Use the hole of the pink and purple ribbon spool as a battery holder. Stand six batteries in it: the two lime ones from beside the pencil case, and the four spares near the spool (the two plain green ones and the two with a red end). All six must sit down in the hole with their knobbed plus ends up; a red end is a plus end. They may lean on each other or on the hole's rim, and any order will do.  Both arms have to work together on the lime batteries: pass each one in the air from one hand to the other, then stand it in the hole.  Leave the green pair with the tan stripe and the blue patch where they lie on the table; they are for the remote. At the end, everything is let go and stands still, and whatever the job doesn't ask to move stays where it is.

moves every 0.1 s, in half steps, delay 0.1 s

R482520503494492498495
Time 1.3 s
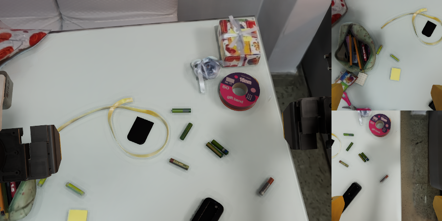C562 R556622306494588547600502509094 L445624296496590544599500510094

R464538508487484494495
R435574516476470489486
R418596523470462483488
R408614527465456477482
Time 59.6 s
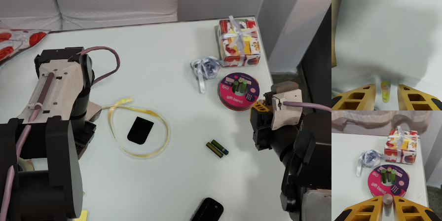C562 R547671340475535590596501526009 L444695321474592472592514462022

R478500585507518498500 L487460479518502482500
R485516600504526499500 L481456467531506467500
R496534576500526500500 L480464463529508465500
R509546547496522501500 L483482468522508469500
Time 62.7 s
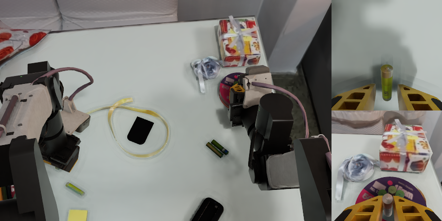C562 R541684358486535593599498516009 L442696316493599485592500461022

R490512499
R496512501
R500510500
R498506499
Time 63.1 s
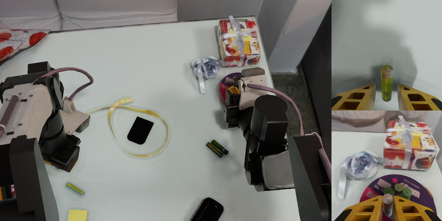C562 R539686358486535592599498516009 L442696316493599485592500462022

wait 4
R498500501
hold
hold
hold
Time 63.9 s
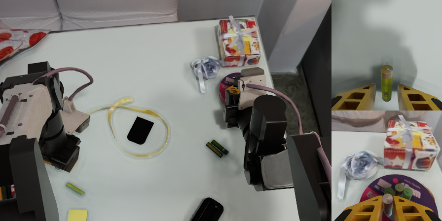C562 R539686358486535593599498516009 L442696316493599485592500462022

hold
R501506498
R501508498
R501508498
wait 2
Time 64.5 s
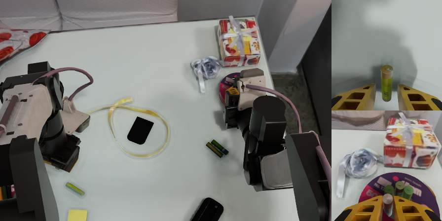C562 R539687358486535592599498516009 L442696316493599485592500462022

hold
R500500500500498500515 L499500502500500500485
R500500500500498500515 L499500502500500500485
R500500500500498500510 L499500502500500500494
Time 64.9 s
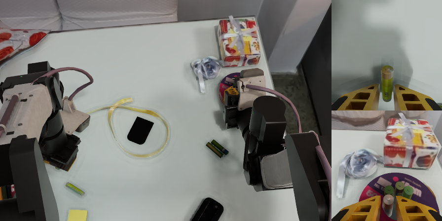C562 R539687358486535592599498516019 L442696316493599485592500462012

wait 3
R505488489 L504478501504502499500
R510476480500502500500 L510454501509504498500
R505454456499494504500 L553442505511524478500
R501430435498486506500 L593430511514542460500
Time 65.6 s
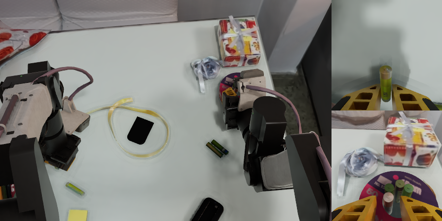C562 R539687357486537592599499516024 L442695315494599484592499461010

R485410406499462518500 L633428521518560441500
R468408384497440530500 L658432525521570429500
R452416362496422541500 L666436523524574421500
R436418353498410548500 L671436520525574418500
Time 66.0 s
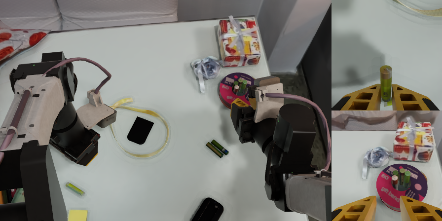C562 R540675343469539587595509530024 L459689317515598486576480438010

R423424354502408549500 L676436518528572414500
R416426356506410550500 L679442514527572410500
R415452401505432537500 L681448509528570408500
R421476445503454524500 L679450508528566406500
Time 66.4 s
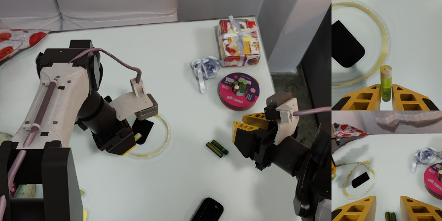C562 R532664325432527568573529562024 L484681321546588486538466414010

R447492469500474515500 L671444508532558409500
R470508476491484510500 L663440507531552411500
R487510479492492506500 L630444504526538426500
R489508482494494505500 L600452501521526437500
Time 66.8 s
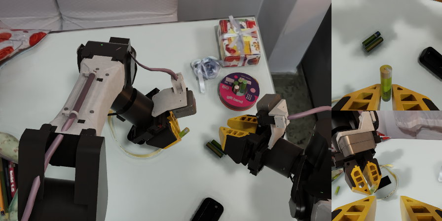C562 R526661322422520559563532571024 L508676323571567478497471404010

R490508484494494505500 L561462500513514458500
R491510483495494503500 L535470502509508471500
R492508485495496503500 L521478500504504480500
R493506489 L518482497503502484500
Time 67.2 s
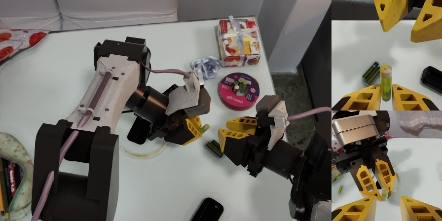C562 R525662321421520558561534572024 L516673323579556476485479403010

R495502494 L514484494500502487500
L514486494499502489500
L512490495498502491500
L509492497500500494500
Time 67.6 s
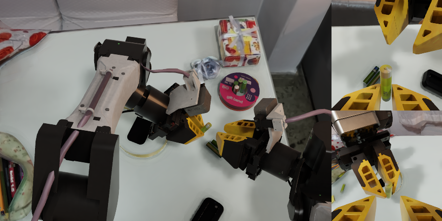C562 R524662320420520557560535572024 L517671323581553476484480403010

L505496497
hold
hold
hold
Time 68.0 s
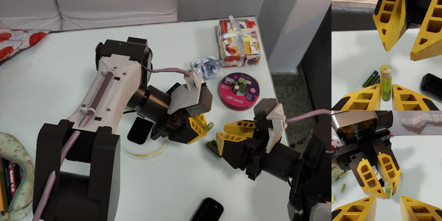C562 R524662320420520557560535572024 L518670323583551475483480403010

hold
L499502498
hold
hold
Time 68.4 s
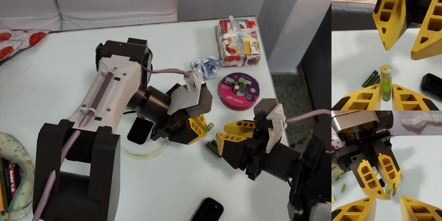C562 R524662320420520557560535572024 L518671323583551475483480403010

hold
hold
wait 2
R494504507
R486506511
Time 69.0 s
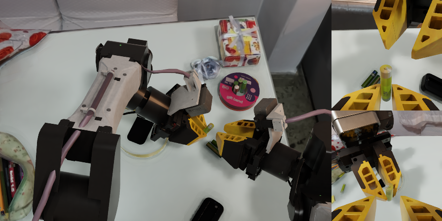C562 R524662320420520557560535572024 L518671323583551475483480404010

R485510514
R491518516494502498500
R494520519494504498500
R494514521
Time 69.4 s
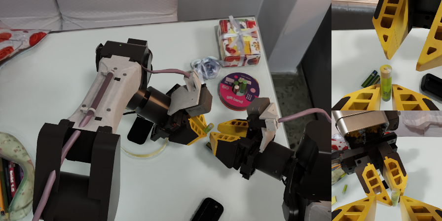C562 R521662320419520555558535574024 L518671323583551475483480404010

R492510525
R494506525
R499504523
R500500521 L501494498
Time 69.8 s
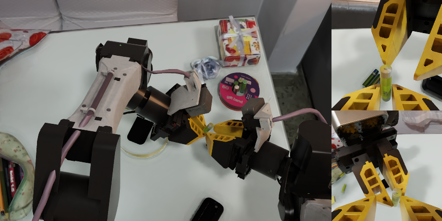C562 R520664321419521555559536573024 L518672323582552476484480403010

R500498521 L502494499
R500498521 L501494498
R502498521 L502494499
R502498520 L503494497
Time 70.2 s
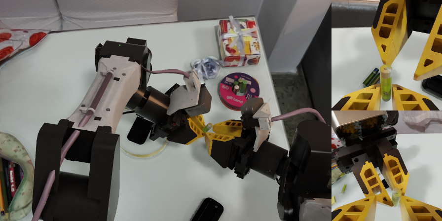C562 R519664321419521555558536573024 L517672323582552476484480403010

R502496513 L505494497
R503498505
hold
hold
